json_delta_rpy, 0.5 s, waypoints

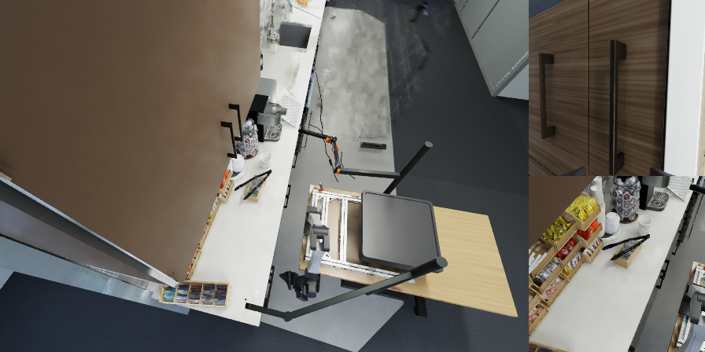R 105 369 139, 79 25 -55, 57 1 82, 66. Camera 156 680 1719, 12 -53 -84, -98 -22 0

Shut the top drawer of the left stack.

{"done": true}
